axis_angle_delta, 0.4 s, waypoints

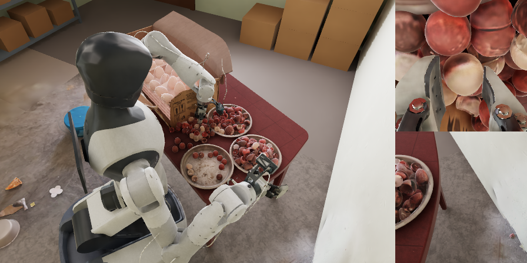R 458 -344 288, 93 25 -27, 26 -97 -3, 126. L 405 233 48, -12 5 -99, -37 -93 0, 30. Camera 3 -717 1123, 25 61 -75, 93 -38 0

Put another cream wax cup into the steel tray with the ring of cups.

left position: 0.6 -0.2 4.0; rotation: -0.22 -0.97 0.04 0.3; gripper: 1.0
